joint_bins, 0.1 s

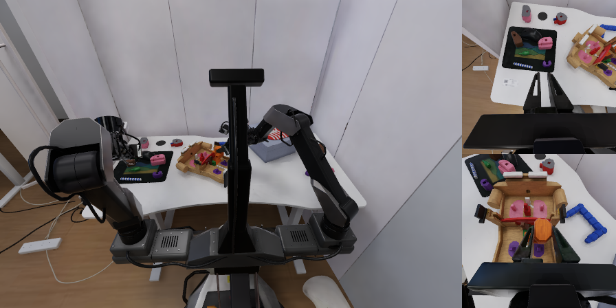R joints 38 133 -79 -22 14 -16, 419 56 107, 42 71 -57, 86 -52 -1, 33. L joints 21 59 -24 0 -11 6, 235 383 220, 75 12 -66, 16 -99 0, 13. Camera -367 25 673, 79 -2 -61, -3 -100 0

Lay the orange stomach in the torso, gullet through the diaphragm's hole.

128 129 128 128 128 128 57 128 128 128 128 128 128 37
